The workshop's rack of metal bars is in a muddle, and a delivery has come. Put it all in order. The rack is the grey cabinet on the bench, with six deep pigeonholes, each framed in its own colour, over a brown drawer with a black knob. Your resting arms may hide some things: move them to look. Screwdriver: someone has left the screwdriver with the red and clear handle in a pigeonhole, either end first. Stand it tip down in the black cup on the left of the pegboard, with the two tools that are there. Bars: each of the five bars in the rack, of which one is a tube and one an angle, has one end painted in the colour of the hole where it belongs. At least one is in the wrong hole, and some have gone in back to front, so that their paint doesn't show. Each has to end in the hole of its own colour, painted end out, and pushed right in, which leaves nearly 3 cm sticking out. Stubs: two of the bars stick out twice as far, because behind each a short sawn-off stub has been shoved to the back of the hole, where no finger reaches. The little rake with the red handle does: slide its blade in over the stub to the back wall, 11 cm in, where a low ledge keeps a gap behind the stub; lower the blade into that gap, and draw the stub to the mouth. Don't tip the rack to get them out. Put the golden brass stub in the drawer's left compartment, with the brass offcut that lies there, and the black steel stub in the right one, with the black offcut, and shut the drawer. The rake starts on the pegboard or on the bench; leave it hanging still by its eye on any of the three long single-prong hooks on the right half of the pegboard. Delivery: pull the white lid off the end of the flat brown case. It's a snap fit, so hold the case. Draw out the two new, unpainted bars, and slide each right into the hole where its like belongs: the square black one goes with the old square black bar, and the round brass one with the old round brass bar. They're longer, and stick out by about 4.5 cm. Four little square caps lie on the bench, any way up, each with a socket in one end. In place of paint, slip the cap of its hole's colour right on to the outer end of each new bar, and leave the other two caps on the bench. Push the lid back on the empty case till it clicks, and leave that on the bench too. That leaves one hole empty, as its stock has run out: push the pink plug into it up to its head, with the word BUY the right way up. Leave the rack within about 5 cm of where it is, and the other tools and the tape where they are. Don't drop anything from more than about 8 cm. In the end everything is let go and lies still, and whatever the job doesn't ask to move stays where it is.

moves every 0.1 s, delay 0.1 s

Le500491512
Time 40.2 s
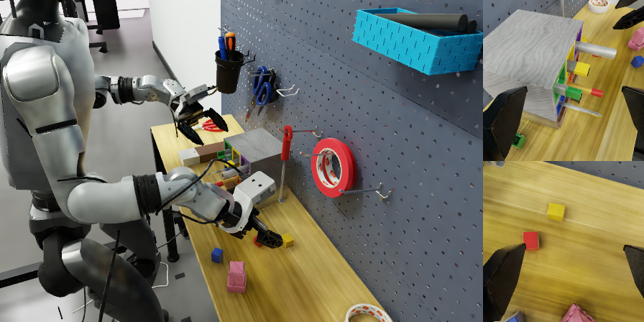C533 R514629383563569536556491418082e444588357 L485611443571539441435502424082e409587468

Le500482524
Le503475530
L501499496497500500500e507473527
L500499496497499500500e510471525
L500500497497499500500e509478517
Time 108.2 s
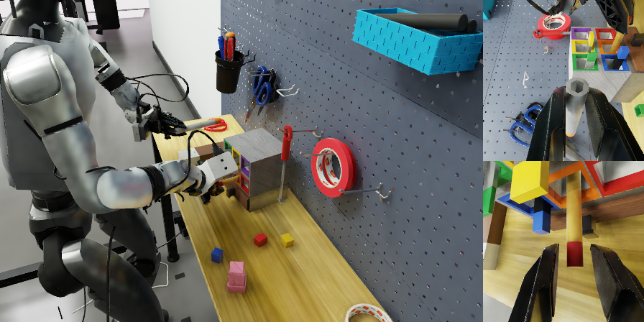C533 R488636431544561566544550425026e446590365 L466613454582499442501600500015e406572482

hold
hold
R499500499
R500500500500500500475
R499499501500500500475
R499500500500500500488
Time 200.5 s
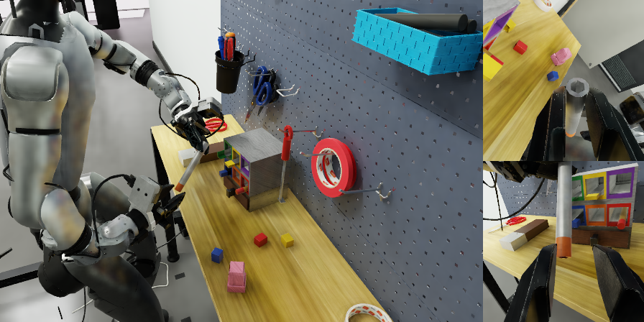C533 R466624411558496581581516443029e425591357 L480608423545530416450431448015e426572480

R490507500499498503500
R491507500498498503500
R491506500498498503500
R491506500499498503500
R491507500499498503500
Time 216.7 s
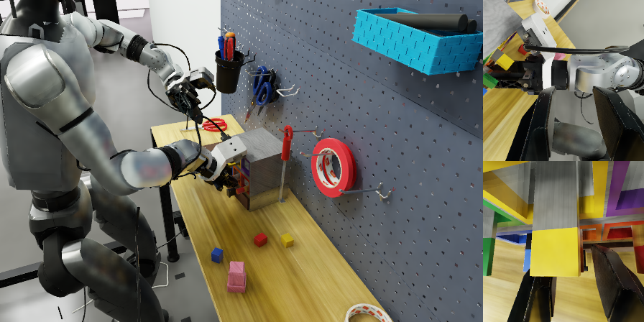C533 R496635435552569550548525416028e453587373 L475595438545530416451430448032e417560486

R502499500
R501498500
R501499500
R490492494
R478486487
R478485491
R489489483499503501500
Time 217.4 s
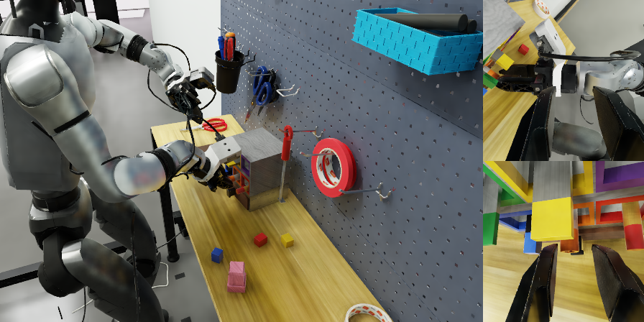C533 R491633431552570549548524415028e450588369 L475595438545530416451430448032e417560486

R499496471497507501500
R502500462496510502500
R503499462496510502507
R503499462495510502507
R503499462495510501500
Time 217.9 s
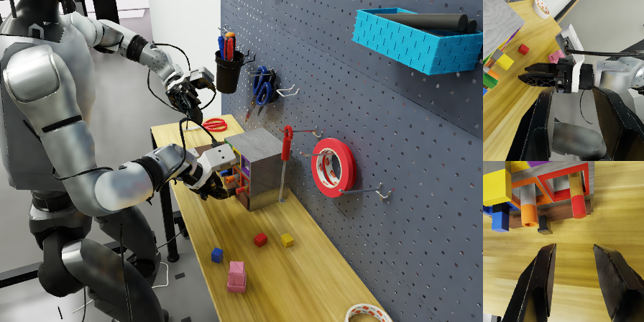C533 R491633416556574538536519409034e446588360 L475595438545530416451430448032e417560486

R503499461495511501500
R503500459495511502500
R503499460496511502500
R504500460496511502506
R504500459495511501506
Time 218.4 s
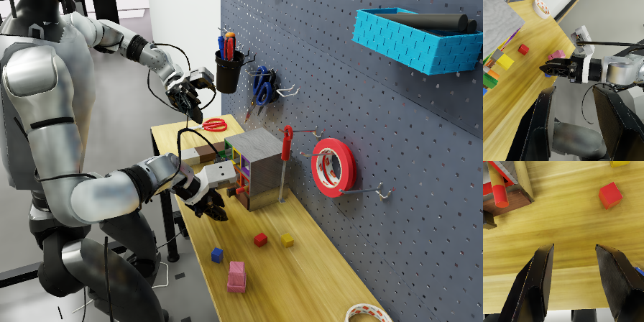C533 R492633399558578523521513403037e443585351 L475595438545530416451430448032e417560486

R504500459495511501500
R504500458495511501500
R504500458495512501500
R504500460495511501500
R503499472497508501500
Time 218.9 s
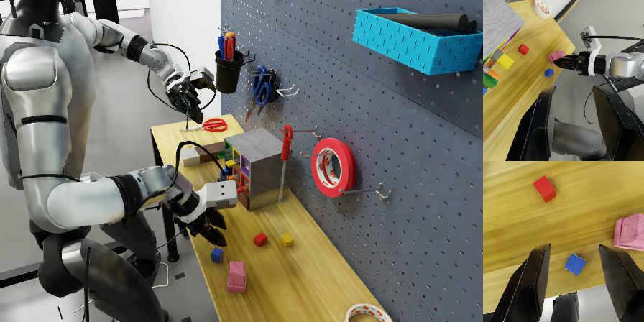C533 R493634382559581508506506400040e439582345 L475595438545530416451430448032e417560486

R503500475497507501507
R502501476497507501507
R502501475496507501500
R502500478497506500500
R502500481497505500500
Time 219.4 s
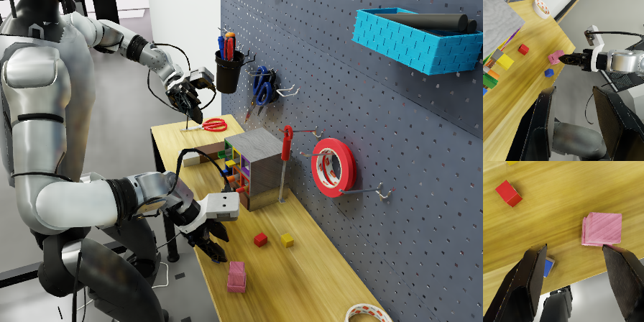C533 R494634374558582501498503400046e438580343 L475595438545530416451430448032e417560486

R501501483497504500500
R501501484497504500500
R501501484497504501500
R501500484498504501500
R501500485498504500500
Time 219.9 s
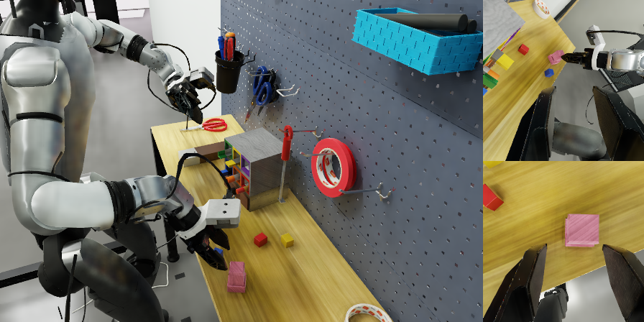C533 R495634369557582497494500400046e438579342 L475595438545530416451430448032e417560486

R500500489498502500500
R500500492
R501500493
R501500493
R501500493
R501499494
R501499494
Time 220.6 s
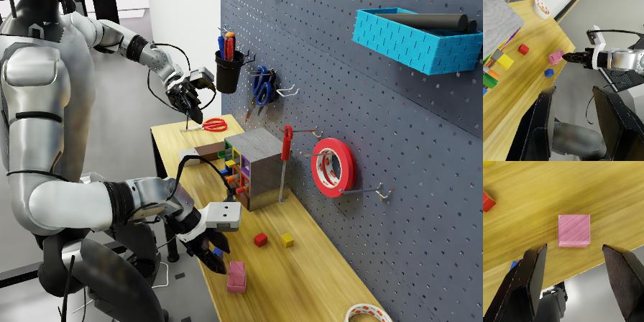C533 R495634368557582496493500400046e438579342 L475595438545530416451430448032e417560486

R500500495
R500500495
R500500496
R500500495
R500500495
R500500496
R500500496
R500500496
R500500496
R500500496
R500500496
R504506498
R508512501499499500500
R512518501
R513520498
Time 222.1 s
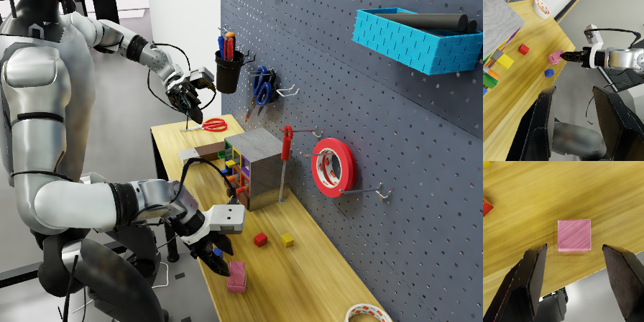C533 R497637368557582497493500400046e439580343 L475595438545530416451430448032e417560486

R510516496
R506511496
R503506497
R502502499
R501500499
